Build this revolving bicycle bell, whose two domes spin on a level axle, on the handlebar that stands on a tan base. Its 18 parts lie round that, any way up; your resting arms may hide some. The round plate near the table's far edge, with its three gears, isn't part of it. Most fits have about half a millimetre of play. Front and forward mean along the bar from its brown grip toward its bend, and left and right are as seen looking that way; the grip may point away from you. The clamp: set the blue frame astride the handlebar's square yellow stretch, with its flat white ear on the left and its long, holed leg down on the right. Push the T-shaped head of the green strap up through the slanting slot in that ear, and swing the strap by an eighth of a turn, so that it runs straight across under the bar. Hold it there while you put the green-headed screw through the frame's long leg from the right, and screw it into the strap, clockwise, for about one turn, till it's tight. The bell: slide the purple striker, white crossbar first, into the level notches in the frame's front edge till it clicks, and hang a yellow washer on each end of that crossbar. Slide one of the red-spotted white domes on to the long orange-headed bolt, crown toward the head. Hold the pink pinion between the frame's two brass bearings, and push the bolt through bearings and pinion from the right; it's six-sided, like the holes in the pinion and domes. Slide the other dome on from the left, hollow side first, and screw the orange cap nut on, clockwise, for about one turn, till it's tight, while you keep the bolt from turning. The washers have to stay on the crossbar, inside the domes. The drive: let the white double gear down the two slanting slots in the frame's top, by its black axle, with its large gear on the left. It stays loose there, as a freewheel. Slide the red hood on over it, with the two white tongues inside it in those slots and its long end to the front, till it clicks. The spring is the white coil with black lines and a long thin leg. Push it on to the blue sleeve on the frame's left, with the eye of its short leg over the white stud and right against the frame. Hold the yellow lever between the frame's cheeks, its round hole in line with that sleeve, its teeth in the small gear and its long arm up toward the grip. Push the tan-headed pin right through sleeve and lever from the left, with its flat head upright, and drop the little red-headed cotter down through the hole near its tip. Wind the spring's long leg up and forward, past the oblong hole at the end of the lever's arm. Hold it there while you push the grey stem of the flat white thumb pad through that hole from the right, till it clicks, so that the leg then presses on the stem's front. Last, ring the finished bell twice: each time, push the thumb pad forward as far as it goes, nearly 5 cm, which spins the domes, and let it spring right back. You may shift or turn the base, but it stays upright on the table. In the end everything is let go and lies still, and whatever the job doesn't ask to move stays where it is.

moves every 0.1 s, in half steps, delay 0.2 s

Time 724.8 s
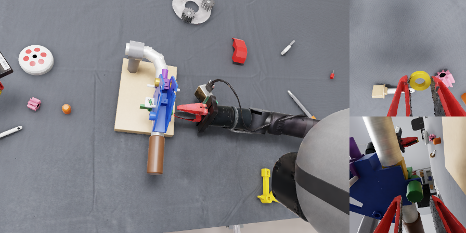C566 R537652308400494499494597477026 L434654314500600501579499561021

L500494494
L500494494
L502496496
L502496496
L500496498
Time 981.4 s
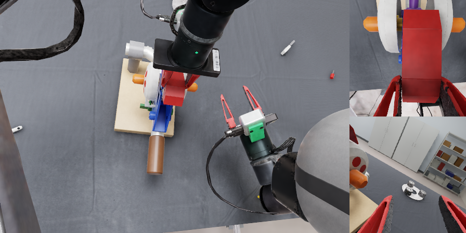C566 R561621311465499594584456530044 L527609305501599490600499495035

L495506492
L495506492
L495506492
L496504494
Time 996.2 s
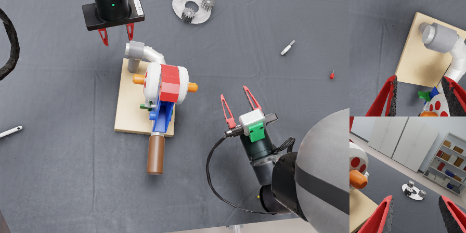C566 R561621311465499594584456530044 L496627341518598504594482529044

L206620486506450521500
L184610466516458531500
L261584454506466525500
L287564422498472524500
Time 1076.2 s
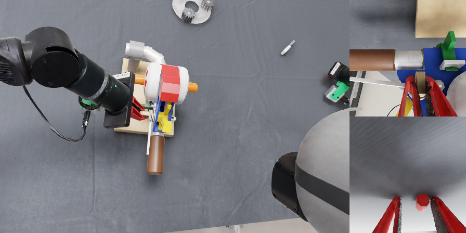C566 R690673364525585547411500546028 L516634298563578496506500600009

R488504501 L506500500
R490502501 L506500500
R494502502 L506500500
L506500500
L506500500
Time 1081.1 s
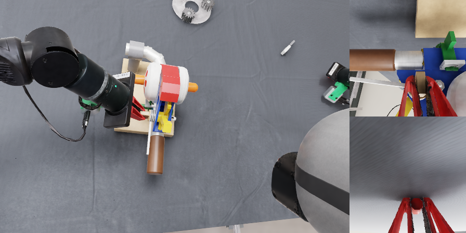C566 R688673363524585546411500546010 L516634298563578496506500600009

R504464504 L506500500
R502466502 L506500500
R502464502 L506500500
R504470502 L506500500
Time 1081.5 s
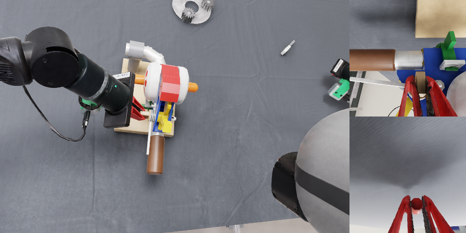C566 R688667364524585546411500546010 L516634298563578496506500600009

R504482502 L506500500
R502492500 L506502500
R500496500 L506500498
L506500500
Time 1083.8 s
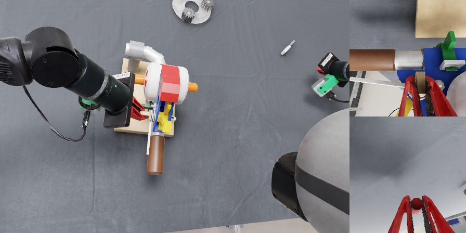C566 R659662360508586550417477551010 L516634298563578496506500600009

R359474455503504534490 L506500500
R362470446501504534490 L506500500
R364466436501504534490 L506502500
R369462430499504534490 L506500500
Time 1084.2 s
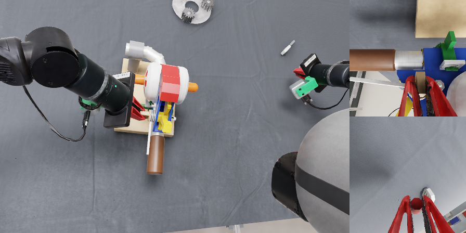C566 R632657351489585552429457555010 L516634298563578496506500600009

R377458423495502534490 L506500498
R386456419495502536490 L506500500
R396454418495504534490 L506500500
R408456417492502529490 L506500500
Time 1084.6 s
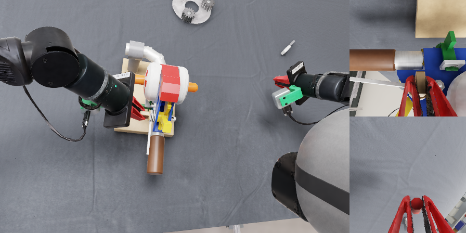C566 R607649336471581551445442560010 L516634298563578496506500600009

R420458422492502527490 L506500500
R431458429492502525490 L506500500
R445464436492500521490 L506500500
R456470449495500518490 L506500500
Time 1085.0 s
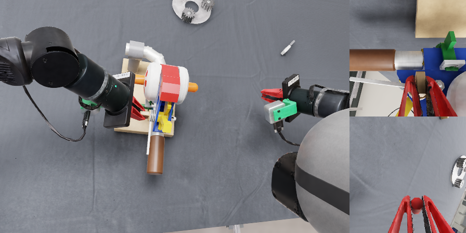C566 R592641320457577547459437566010 L516634298563578496506500600009

R469478464497500514490 L506500500
R480486478497500508490 L506500500
R491494491 L506500500
R494498498 L506500500
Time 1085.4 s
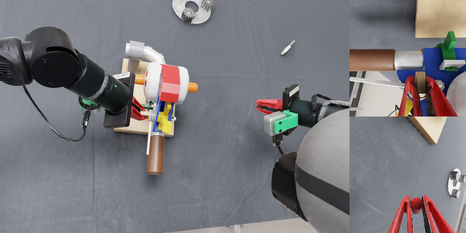C566 R586636312450574544466436569010 L516634298563578496506500600009

R494498500 L506500500
R494498500 L506500500
R494498500 L506500500
R494500500 L506500500
R496500500 L506500498
L506500500
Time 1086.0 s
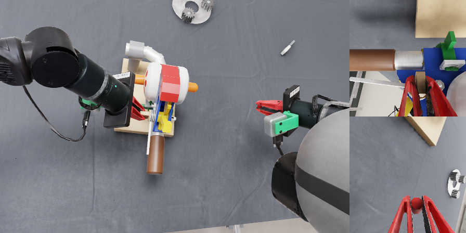C566 R586636312450574544466436569010 L516634298563578496506500600009

L506500500
L506500500
L506500500
L506500500
L506500500
L506500500
R494500500500500504490 L506500500
R476496500495502510490 L506500500
R454492499487506517490 L506500500
R428486497480506525490 L506500500
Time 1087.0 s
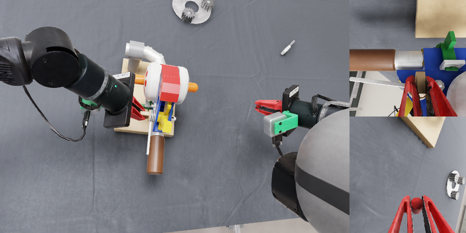C566 R584635311448573544469436570010 L516634298563578496506500600009

R408480493476506530490 L506500500
R394474490469506534490 L506500500
R383468483465506534490 L506500500
R379462479463506533490 L506500500
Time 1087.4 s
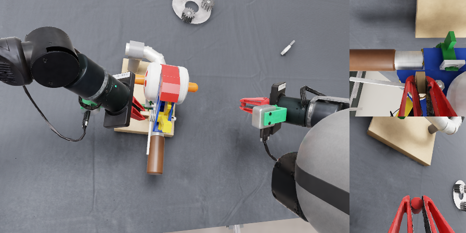C566 R568632310436568535487446583010 L516634298563578496506500600009

R378456469461502533490 L506500500
R384456465460500529490 L506500500
R394456464462500525490 L506500500
R404458465466500520490 L506500498
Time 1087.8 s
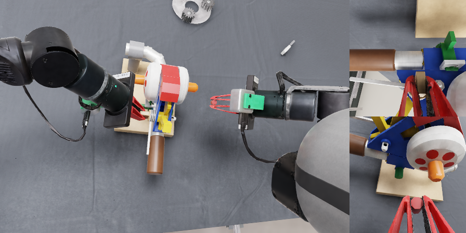C566 R546625305423560520503472596010 L516634298563578496506500600009

R420464464471498516490 L506500498
R440472471477498512490 L506500500
R465484483485498507490 L506500500
R484494495 L506500500
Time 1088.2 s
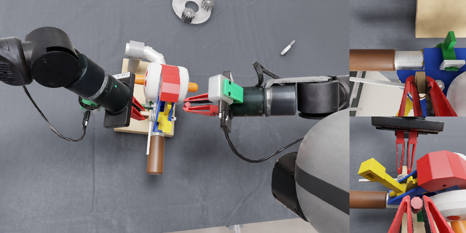C566 R531618298416553508506494600010 L516634298563578496506500600009

R496498500 L506500500
L506500500
L506500500
L506500500
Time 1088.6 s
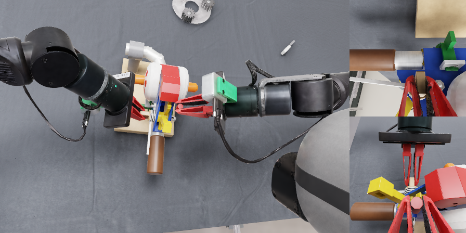C566 R529618298415552506505497600010 L516634298563578496506500600009

L506500500
L506500500
L506500500
L506500500
L506500500
L506500500
L506500500
L506500500
L506500500
R502506502 L506500500
R502510502500500502490 L506502500
R504514500 L506500500
R504516500500500504490 L506500500
R504512502 L506500500
R508514505 L506500500
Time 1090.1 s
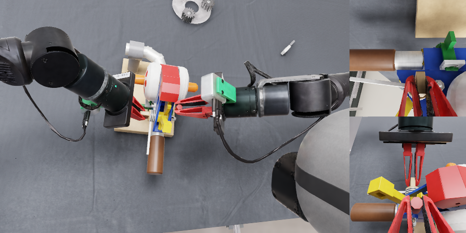C566 R528619297414550505505498600010 L516634298563578496506500600009

R506512506502500502490 L506502500
R506512506 L506500500
R506512506 L506500498
R506512506500500500490 L506500500
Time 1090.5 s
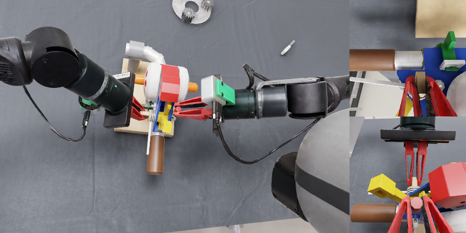C566 R528620297413549504504498600010 L516634298563578496506500600009

R506510504 L506500500
R506510502 L506500500
R506508502 L506500500
R504508502 L506500500
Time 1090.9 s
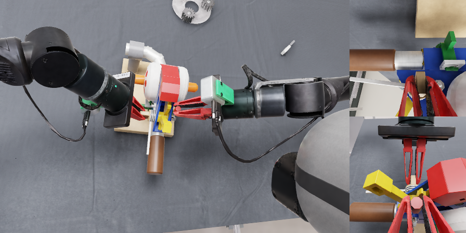C566 R529621298413549504504498600010 L516634298563578496506500600009

R504510500 L506500500
R502510500 L506500500
R502510500 L506500500
R502508502502500502490 L506500500
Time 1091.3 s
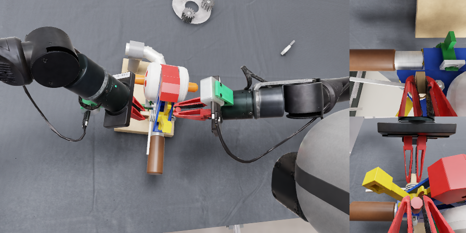C566 R529622297413549504504499600010 L516634298563578496506500600009

R502508500 L506500500
R502510500 L506500500
R504508502 L506500500
R504506504 L506500500
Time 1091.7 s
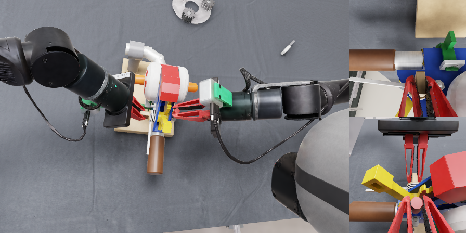C566 R529623297412548504504499600010 L516634298563578496506500600009

R504504502 L506500500
R504502502 L506500500
R504502502 L506500500
R504502502 L506502500
L506500498
L506500498
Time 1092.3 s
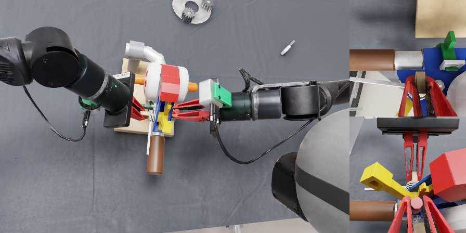C566 R529624297412548504504499600010 L516634298563578496506500600009

L506502500
L506502500
L506500500
L506500498
L506500498
L506500500
R502502500 L506500500
R502502498 L506500500
R504502498 L506502498
R504502498 L506500498
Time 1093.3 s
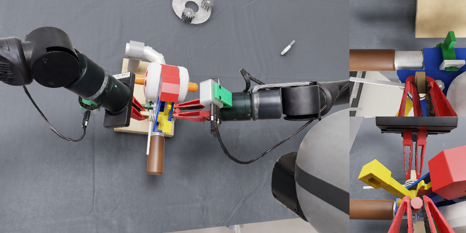C566 R529624298412548505504498600010 L516634298563578496506500600009

R504502498 L506500500
L506500500
L506500500
L506500500
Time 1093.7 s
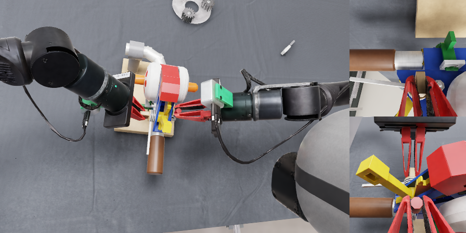C566 R530625298413548505505498600010 L516634298563578496506500600009

L506500500
L506500500
L506500500
L506500498
L506500500
L506500500
L506500500
L506500500
L506500500
L506500500
R500502500 L506500500
R498504500 L506500500
R498506500 L506500500
R498506502 L506500500
R496504502 L506500500
R496504502 L506500498
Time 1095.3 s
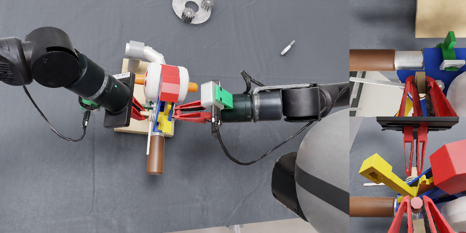C566 R530626297412548504504499600010 L516634298563578496506500600009

R498506502 L506500500
R498506502 L506500500
R498506502 L506500500
R498506504 L506500498
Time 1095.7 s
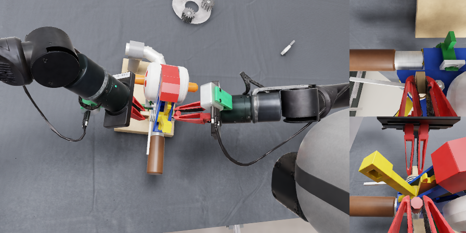C566 R530626297412548504504499600010 L516634298563578496506500600009

R498508504 L506500500
R500508504 L506500500
R500506504 L506500500
R498504502 L506500500
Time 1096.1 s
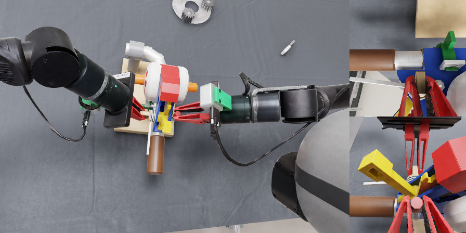C566 R530627297412548504504498600010 L516634298563578496506500600009

R498504502 L506500500
R500504502 L506500500
L506500500
L506500500
L506500500
L506500498
L506500500
L506500500
L506500500
L506500500
L506500500
R500502500 L506500498
R500504500 L506500500
R500506500 L506500500
R500506500 L506500500
R500506500 L506500500
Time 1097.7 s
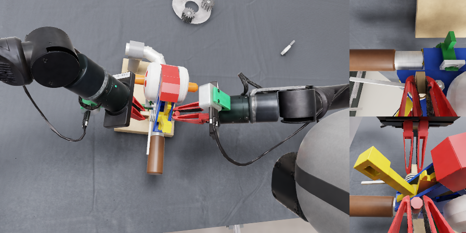C566 R530628297412548505504498600010 L516634298563578496506500600009

R500504500 L506500500
R498502498 L506500500
R498502498 L506500500
R498504498 L506500500
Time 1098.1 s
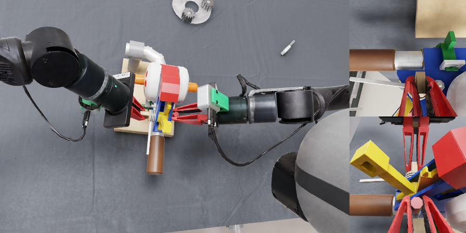C566 R530629297413548504504498600010 L516634298563578496506500600009

R498504498 L506500500
R498504498 L506500500
R498502498 L506500500
R498500498 L506500500
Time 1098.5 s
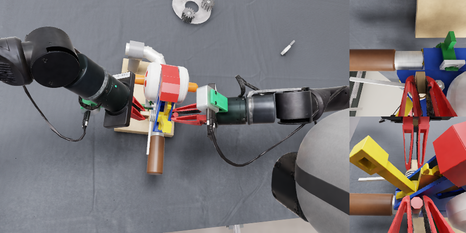C566 R529630297413548505504498600010 L516634298563578496506500600009

L506500500
L506500500
L506500500
L506500500
L506500500
L506500500
L506500500
L506500500
L506500500
L506500500
L506500500
L506500500
R500500500500500500514 L502500502500500500514
R500502502500500498511 L498498502502500500511
R500502502500500498508 L496498502502500500508
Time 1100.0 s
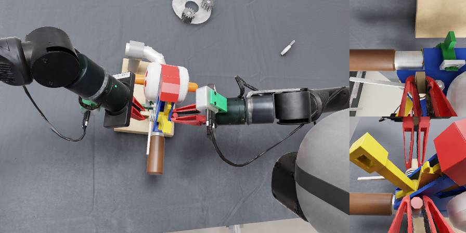C566 R529630297412548504504498600012 L517634298563578496506500600011

L488500503
R512494503 L482492503
R522488502 L476484502
R526484502 L474480502
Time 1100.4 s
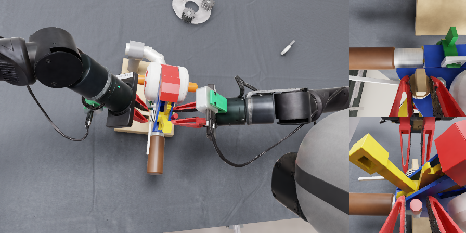C566 R529630297413548504504499600020 L518634298563577496508498600018

R522488506 L478482502
R514494505 L482488503
R510496503 L482490501
R508494501 L482492501
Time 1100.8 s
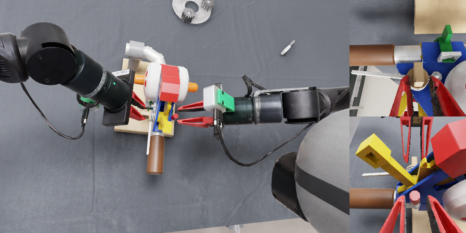C566 R533629298413549505504499600020 L516631298564577497507498600018

R508494501 L484492501
R508496501 L484492501
R508496501 L484492501
R508496501 L484494501
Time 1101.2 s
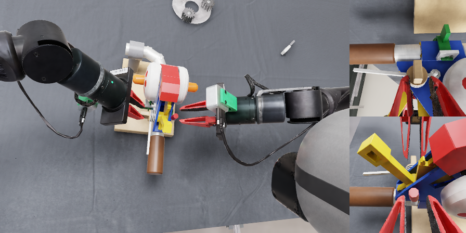C566 R534628297413549505504498600020 L515630298564577497507498600018

R508494501 L484494501
R508494501 L484492501
R508496501 L484492501
R508496503 L484492501
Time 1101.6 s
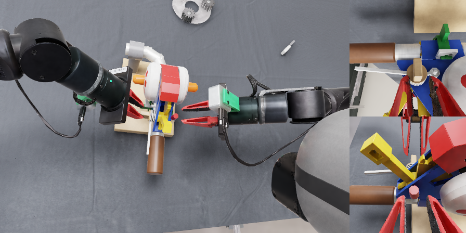C566 R535628297413549504504499600020 L514629298564577497507498600018

R508496503 L484494499
R506494500 L482492501
R506496500 L484494499
R504498500 L486496501
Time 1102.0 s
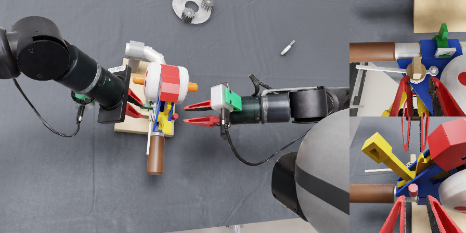C566 R536627297413549504504498600020 L514628298564577497507498600018

L488498501
L488496501
L488498501
L488496499
L490498501
L494498502
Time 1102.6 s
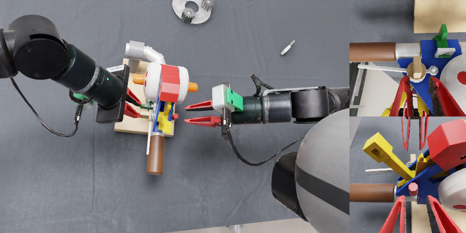C566 R536627297413549505504498600020 L513628299564577497507498600018

hold
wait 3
R500488500
R500476500
R500468502
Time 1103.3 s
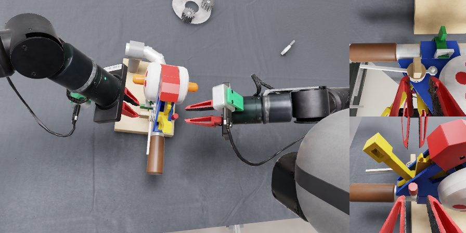C566 R536626297413549504504498600020 L512628298563577497506498600018

R500468504
R502468504
R502474504
R502474504
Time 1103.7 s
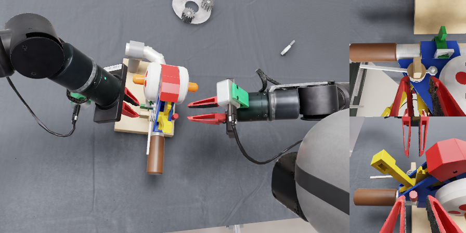C566 R536620297413549504504499600020 L512628298563577497506498600018

R500472502
R500468502
R500468502
R500468502
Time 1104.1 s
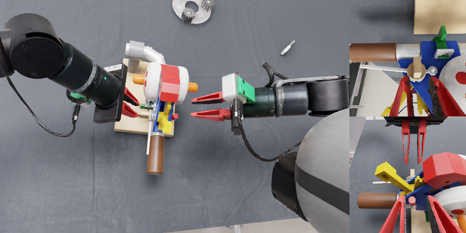C566 R536615297413549504504499600020 L512628298563577497506498600018

R500468504
R500472504
R500472502
R500470500
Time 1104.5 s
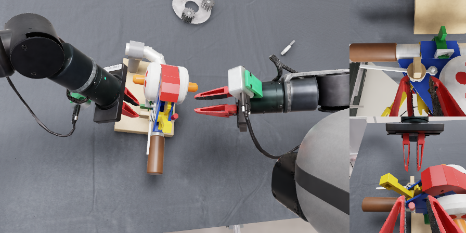C566 R536609297413549504504498600020 L512628298563577497506498600018

R500468502
R500468502
R500472502
R500484502
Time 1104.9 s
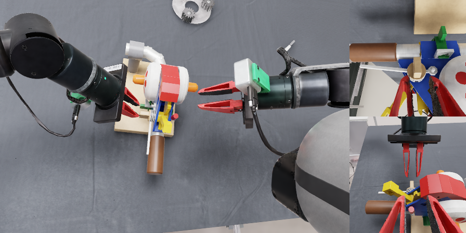C566 R536604297413549504504499600020 L512628298563577497506498600018

R500494502
hold
hold
hold
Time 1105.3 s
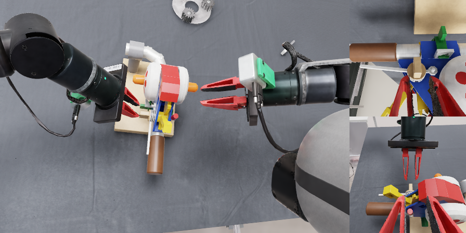C566 R536602297413549505504498600020 L512628298563577497506498600018

R499504508498504500500
R502516530496512498500
R507534567494526494500
R515552599489540489500
R523568622485550487500
R538582641485558485500
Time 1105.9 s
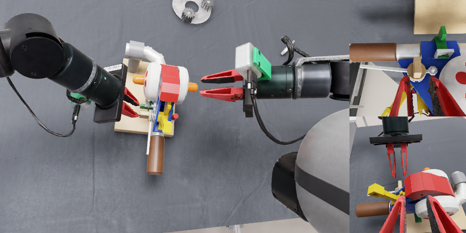C566 R538607309417553517521503598020 L512628298563577497506498600018

R553596650483568485500
R575606654483576487500
R597614652485582487500
R622618643487586485500
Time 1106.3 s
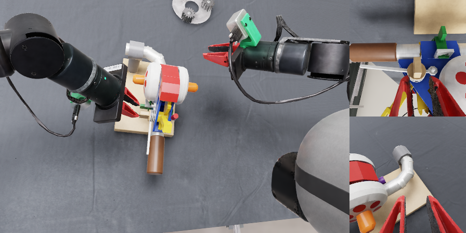C566 R551623340438564546566510575020 L512628298563577497506498600018

R641616629491590485500
R654612608497592488500
R662604582503588488500
R666594558507584488500
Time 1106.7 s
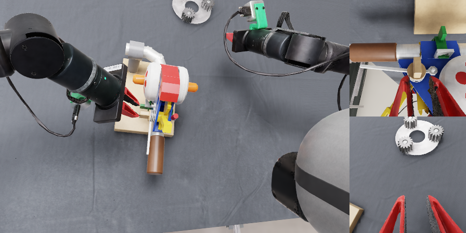C566 R581644369484570569598506516020 L512628298563577497506498600018

R664580536511580487500
R653566517515572485500
R632552504517560485500
R613540492517550487500
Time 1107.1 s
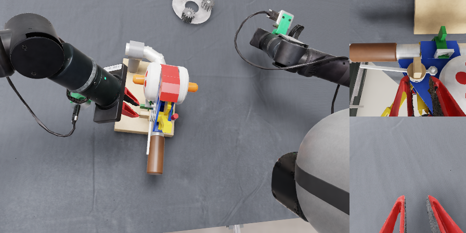C566 R616658378532563570591500458020 L512628298563577497506498600018

R589528487515540489500
R563520487511528491500
R533514492507516492500
R506508496502506496500
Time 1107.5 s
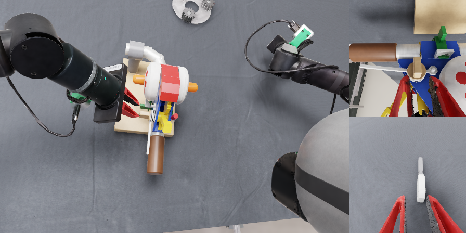C566 R637663377557552563574500432020 L512628298563577497506498600018

R492506499
R490502499
R494502500
R496502500
